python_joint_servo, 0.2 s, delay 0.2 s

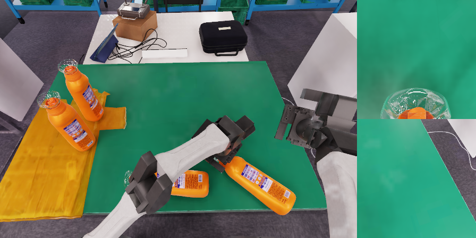R joints -19 73 71 -41 0 -1, 321 -357 204, 69 -23 -69, -31 -95 1, 74. L joints -53 145 138 -73 -10 -104, 311 -189 37, 24 -3 -97, 76 -62 20, 74. Camera 11 -16 727, 58 2 -81, 2 -100 -1
right.servo_j([-0.325, 1.278, 1.239, -0.719, -0.002, -0.013])
right.gripper.move(0.074)
left.servo_j([-0.930, 2.530, 2.401, -1.277, -0.176, -1.813])
left.gripper.move(0.074)

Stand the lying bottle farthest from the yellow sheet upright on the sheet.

left.servo_j([-0.917, 2.537, 2.372, -1.254, -0.197, -1.794])
